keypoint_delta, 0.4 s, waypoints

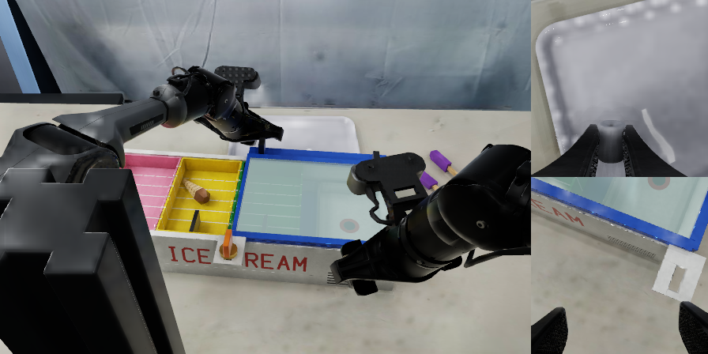R 136 441 340, -14 91 40, 95 0 32, 74. L -33 538 721, 22 80 56, 94 -1 -35, 16. Camera 592, 0 66 75, 100 0 0

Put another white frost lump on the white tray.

R500500501497501497505500502 L502519505485498508515498496
